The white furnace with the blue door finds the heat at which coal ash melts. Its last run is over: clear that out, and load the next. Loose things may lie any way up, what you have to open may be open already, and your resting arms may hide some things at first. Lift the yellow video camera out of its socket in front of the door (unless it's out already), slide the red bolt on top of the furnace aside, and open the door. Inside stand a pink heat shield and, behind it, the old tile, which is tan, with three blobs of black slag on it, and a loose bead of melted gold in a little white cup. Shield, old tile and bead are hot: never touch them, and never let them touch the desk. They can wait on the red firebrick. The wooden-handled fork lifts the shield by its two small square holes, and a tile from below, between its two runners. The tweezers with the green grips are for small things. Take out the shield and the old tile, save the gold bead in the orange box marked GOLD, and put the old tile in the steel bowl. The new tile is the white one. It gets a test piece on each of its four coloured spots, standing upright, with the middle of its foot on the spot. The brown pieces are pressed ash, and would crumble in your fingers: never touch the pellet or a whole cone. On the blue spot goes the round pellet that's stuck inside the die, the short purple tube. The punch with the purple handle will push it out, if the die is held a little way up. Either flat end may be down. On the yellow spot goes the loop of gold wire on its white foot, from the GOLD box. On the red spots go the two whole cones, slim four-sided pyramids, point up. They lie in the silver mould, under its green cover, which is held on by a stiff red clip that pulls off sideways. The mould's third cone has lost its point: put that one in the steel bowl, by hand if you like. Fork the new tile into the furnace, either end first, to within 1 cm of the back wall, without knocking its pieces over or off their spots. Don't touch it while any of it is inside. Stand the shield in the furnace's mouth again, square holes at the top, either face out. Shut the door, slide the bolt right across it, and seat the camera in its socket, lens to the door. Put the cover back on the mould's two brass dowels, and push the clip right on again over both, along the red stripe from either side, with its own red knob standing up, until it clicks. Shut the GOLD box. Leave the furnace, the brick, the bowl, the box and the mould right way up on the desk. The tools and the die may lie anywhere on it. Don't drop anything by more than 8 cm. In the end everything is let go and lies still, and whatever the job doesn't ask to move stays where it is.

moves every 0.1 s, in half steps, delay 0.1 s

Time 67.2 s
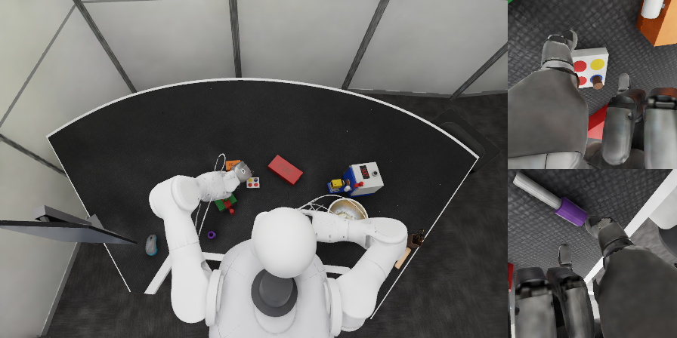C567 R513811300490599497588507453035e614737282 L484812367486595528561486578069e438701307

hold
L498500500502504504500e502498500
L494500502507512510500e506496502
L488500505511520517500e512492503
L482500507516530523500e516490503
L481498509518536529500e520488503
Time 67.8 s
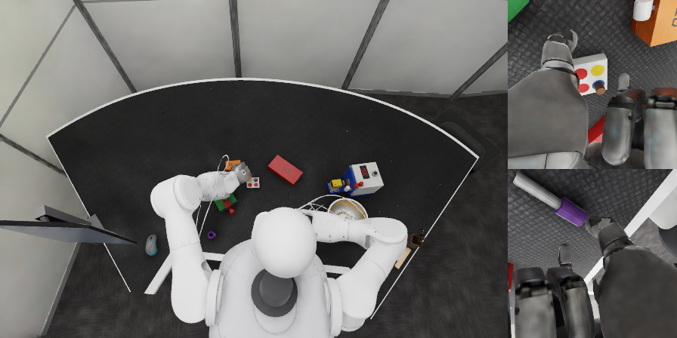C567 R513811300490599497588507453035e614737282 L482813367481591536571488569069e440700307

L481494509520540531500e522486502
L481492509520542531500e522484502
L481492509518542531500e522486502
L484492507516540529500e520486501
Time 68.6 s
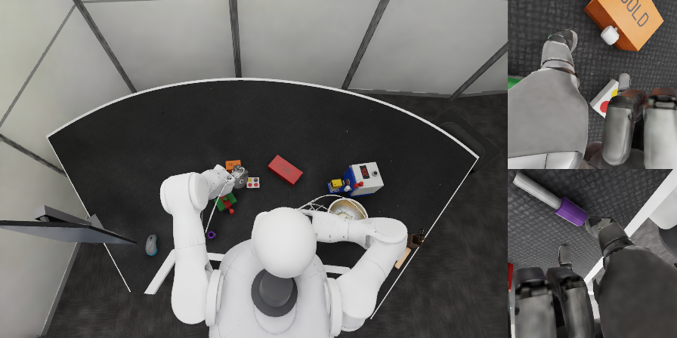C567 R513811300490599497588507453035e614737282 L474810371478571567597510522069e448695308

hold
hold
hold
hold
L498500502502502500461
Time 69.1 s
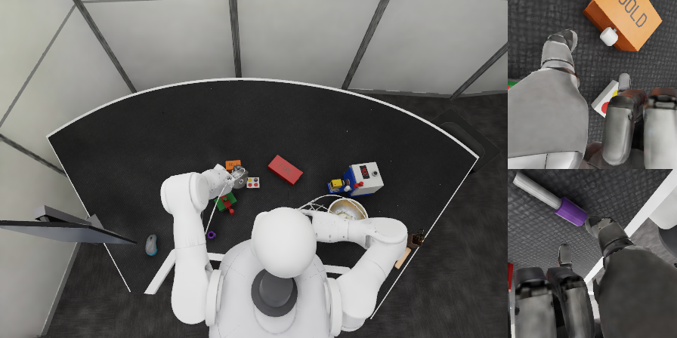C567 R513811300490599497588507453035e614737282 L474810371478570568597511521069e448695308

L498500504502502500461
L500502504500500500485
L498502504
L497508508
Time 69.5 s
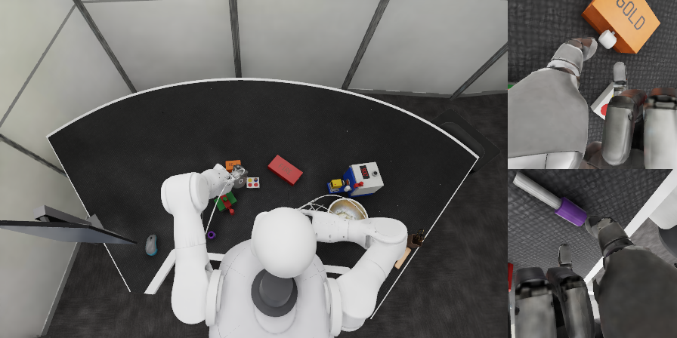C567 R513811300490599497588507453035e614737282 L474810372478570568597511520030e448695308

L495514512e514514505
L495518514e514520505
L497518516
L493520517
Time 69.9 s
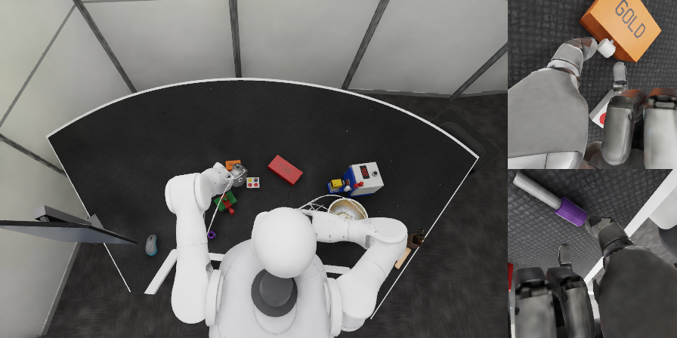C567 R513811300490599497588507453035e614737282 L473813375478570568597511520030e450698309

L495520516
L497514508502500500475
L500504502502500500475
L500500500500500500495
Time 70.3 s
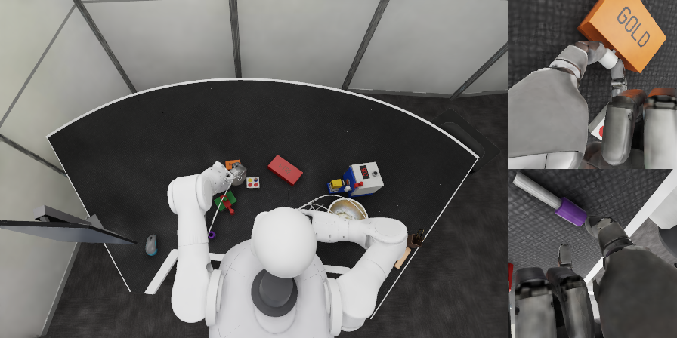C567 R513811300490599497588507453035e614737282 L472816377478569569597510520014e450702310

hold
hold
L498492506
L497480512
L497478514
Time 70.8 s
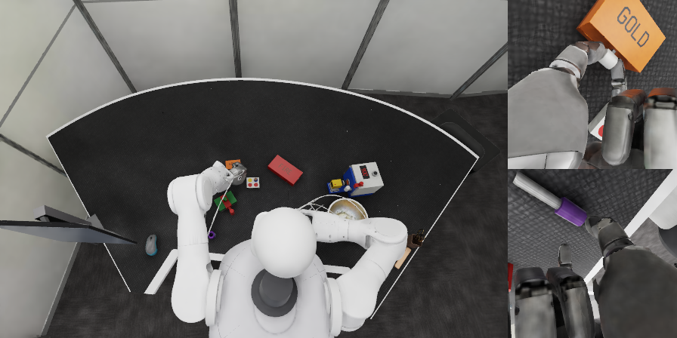C567 R513811300490599497588507453035e614737282 L472814378479570569597510520014e450702310

L499480516
L499480518
L497484516e512492501
L497486518e512496501
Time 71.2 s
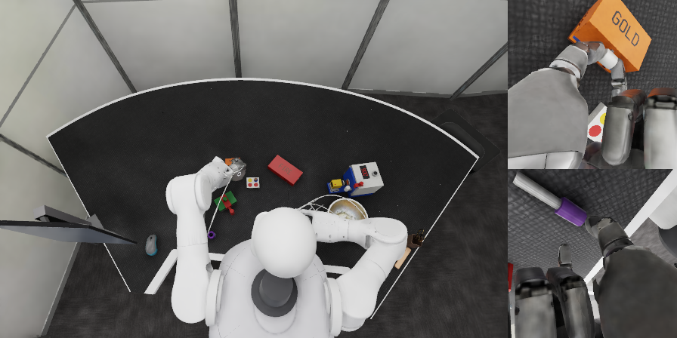C567 R513811300490599497588507453035e614737282 L472810381478570569597511520014e450700309

L500484524
L499488520
L499492520
L498492524
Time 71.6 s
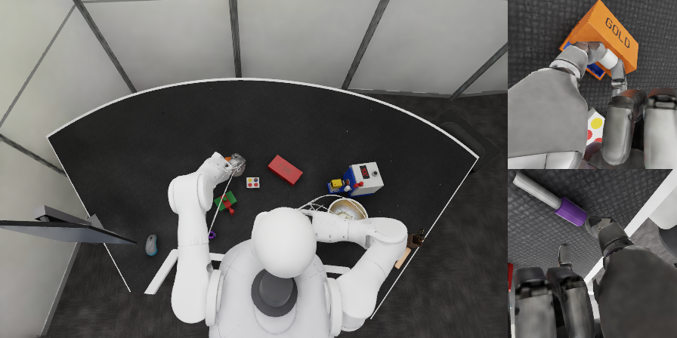C567 R513811300490599497588507453035e614737282 L471807386478569569597510520014e451700309

L497494520
L497498520
L498500526
L497500520
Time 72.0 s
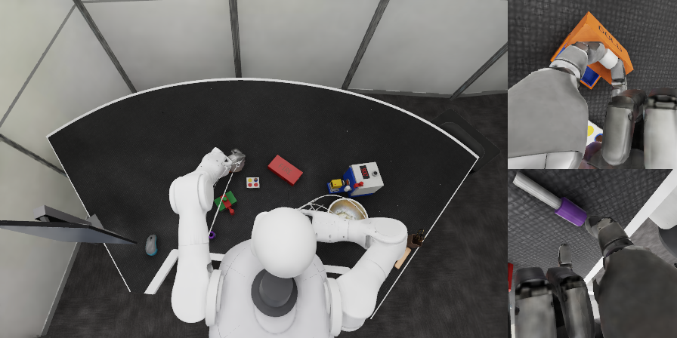C567 R513811300490599497588507453035e614737282 L471806391478569569597510520014e452702310

L499504520
L498506524
L499506520
L499510518
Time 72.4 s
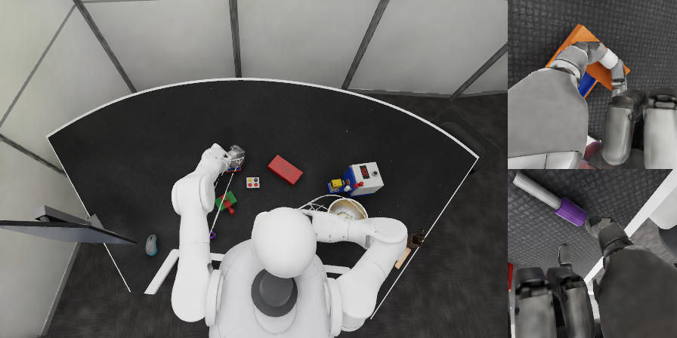C567 R513811300490599497588507453035e614737282 L470807396478569569597510520014e452707310

L500512522
L499512518
L499512512
L501512512
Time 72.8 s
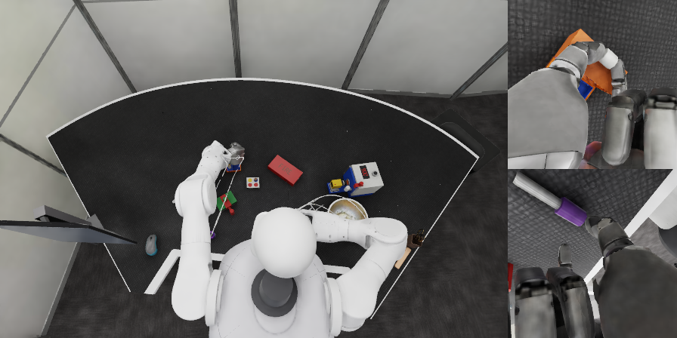C567 R513811300490599497588507453035e614737282 L470808401478569569597510520014e453714310

L501514512
L499514512
L498510506
L498506498
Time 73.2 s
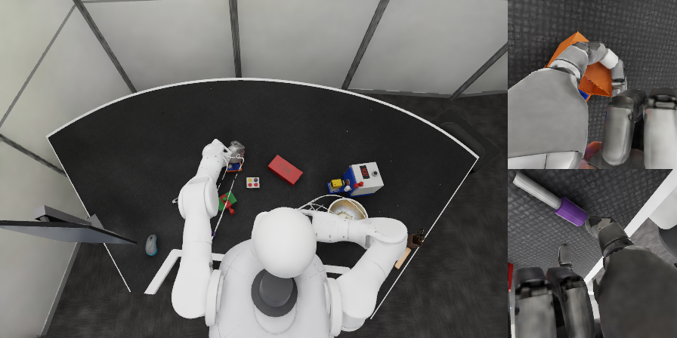C567 R513811300490599497588507453035e614737282 L470810404479569569597510520013e453720310

L498504496498500502522
L500504496498500502522
L500504498498500500514e490504499
Le490504499
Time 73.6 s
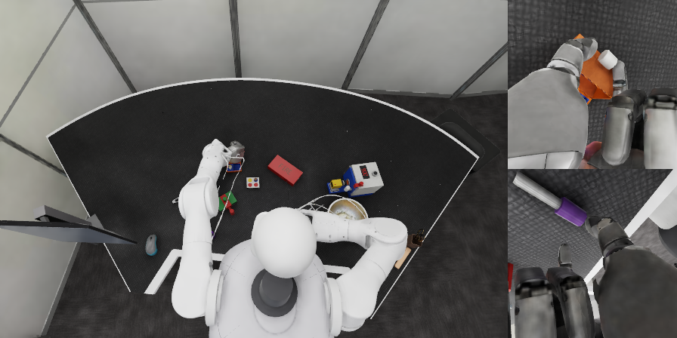C567 R513811300490599497588507453035e614737282 L470810404478569569597510520028e453720310

L496502498
hold
hold
L502490494
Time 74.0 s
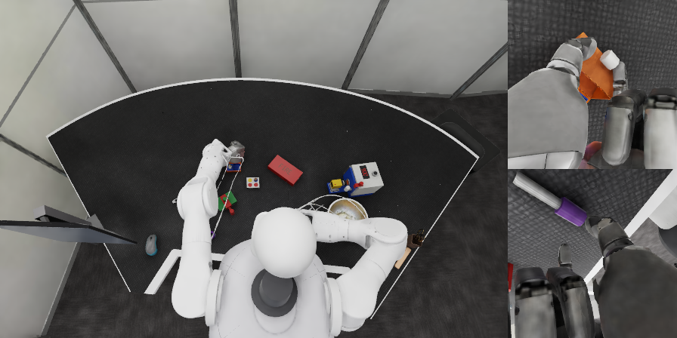C567 R513811300490599497588507453035e614737282 L470811404478570568597510520029e452720310

L501480490
L503472492
L506470494
L506470496
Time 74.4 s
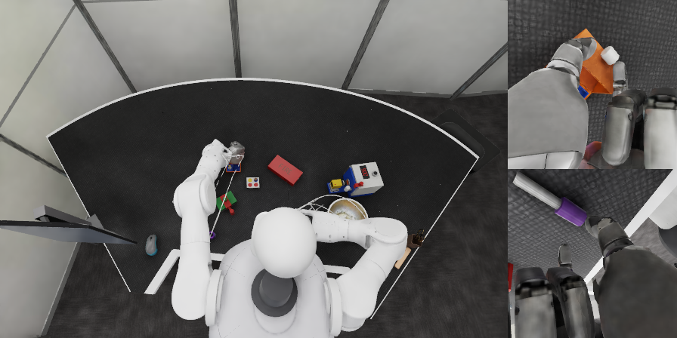C567 R513811300490599497588507453035e614737282 L470807401478570568597511520030e451714310

L506468494
L506468494
L506474498
L506486500
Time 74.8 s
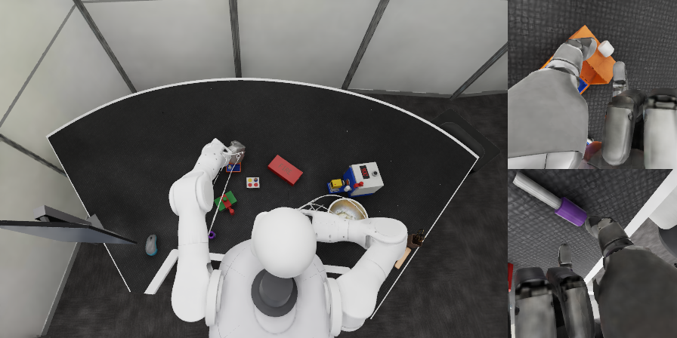C567 R513811300490599497588507453035e614737282 L471802399478570568597511520030e450706310

L504494502
L504496504
L504496504
L506498502
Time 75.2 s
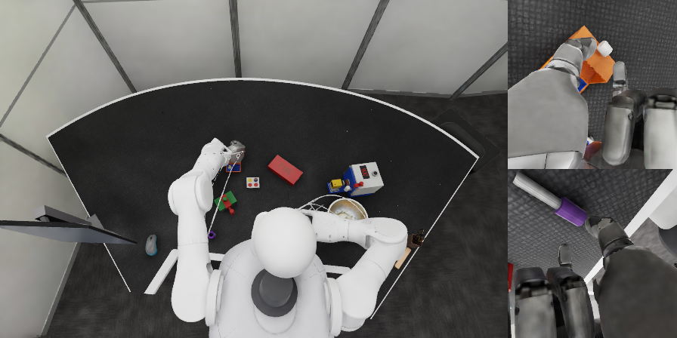C567 R513811300490599497588507453035e614737282 L470801399478570568597511521030e450705310

L506498502
hold
hold
hold
